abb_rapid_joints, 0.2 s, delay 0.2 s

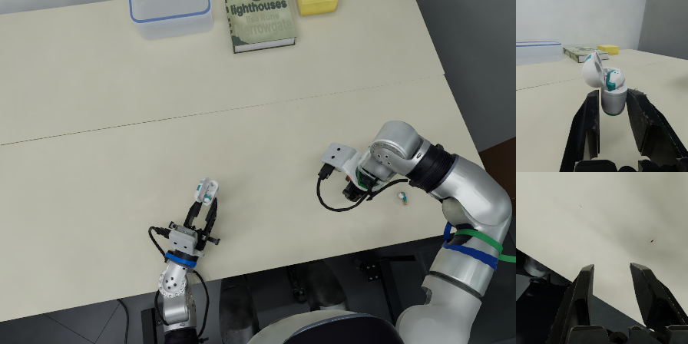R joints -86 -61 71 5 99 92 -4, 246 -182 83, -10 -1 -100, 64 -77 -6, 32. L joints 5 21 -3 -1 -23 -16 -32, 295 121 81, 83 -55 5, -55 -83 2, 21. Camera 151 52 762, 26 -6 -96, -23 -97 1
T_ROB_R: MoveAbsJ [-86.4,-61.4,71.4,5.1,99.5,92.0,-3.8], vmax, fine, tool0;
T_ROB_R: g_MoveTo 31.8;
T_ROB_L: MoveAbsJ [4.8,20.8,-3.3,-1.2,-23.2,-15.6,-31.5], vmax, fine, tool0;
T_ROB_L: g_MoveTo 21.0;

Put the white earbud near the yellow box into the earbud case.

T_ROB_R: MoveAbsJ [-83.7,-60.0,92.2,42.5,73.4,86.3,35.0], vmax, fine, tool0;
T_ROB_R: g_MoveTo 32.2;
T_ROB_L: g_MoveTo 0.0;
